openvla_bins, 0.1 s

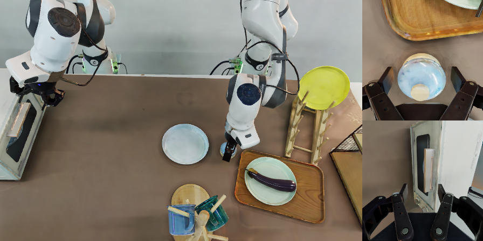R -455 -53 794, -57 49 66, -82 -32 -48, 60. L 189 121 1019, -1 58 81, -40 74 -54, 83. Camera 890, 6 -59 -81

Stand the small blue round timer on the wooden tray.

128 128 128 128 128 128 172 128 128 128 128 128 128 121
